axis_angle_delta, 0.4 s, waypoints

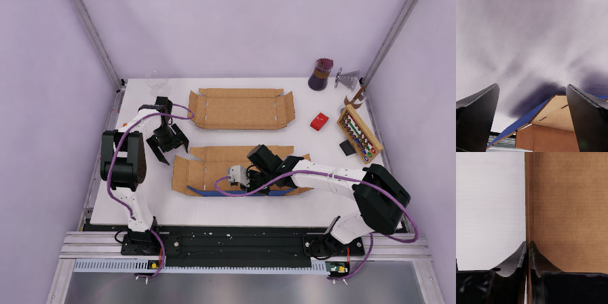R 174 -35 51, 2 57 -82, 100 1 3, 3. L 332 253 34, 7 -2 -100, 59 -81 6, 80. Camera -179 25 966, 49 2 -87, 1 -100 -2

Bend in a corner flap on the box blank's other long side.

right position: 0.1 0.2 -0.2; rotation: -0.18 -0.42 0.89 0.6; gripper: 0.0
left position: -0.2 -6.4 2.8; rotation: -0.55 -0.52 -0.66 10.6; gripper: 6.2
